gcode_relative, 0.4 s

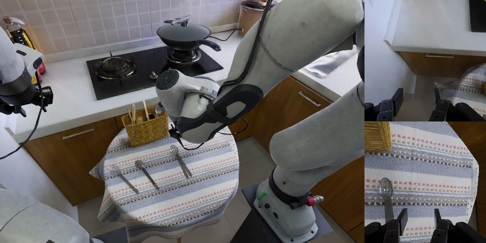R 305 -102 141, 18 -29 -94, 8 -95 30, 45. L 373 384 356, 42 17 -89, 22 -97 -8, 50. Camera -197 92 791, 65 -21 -73, -30 -95 0

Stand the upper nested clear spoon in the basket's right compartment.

T1 G91 G1 X-5.1 Y39.8 Z-26.8 A-2.6 B-0.4 C0.4 S44.8
T2 G91 G1 X-0.3 Y1.7 Z0.8 A-0.1 B0.3 C0.0 S50.2
